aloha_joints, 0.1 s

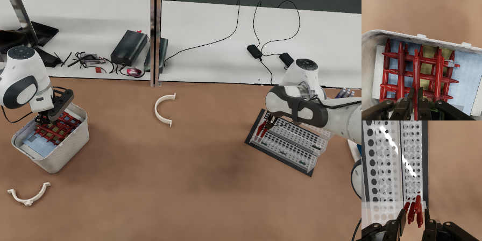R joints 1 22 2 -109 -1 130 126, 629 -483 164, 0 -1 -100, -85 52 0, 33. L joints 15 24 -32 -108 19 127 88, 613 382 172, 0 2 -100, -92 39 1, 9. Camera -10 -6 1097, 57 -9 -82, -3 -100 9
[0.258, 0.416, -0.566, -1.884, 0.326, 2.208, 1.530, 0.10, 0.022, 0.381, 0.040, -1.895, -0.024, 2.277, 2.207, 0.37]

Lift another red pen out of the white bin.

[0.282, 0.346, -0.605, -1.878, 0.256, 2.152, 1.553, 0.00, 0.022, 0.381, 0.040, -1.895, -0.024, 2.277, 2.207, 0.50]
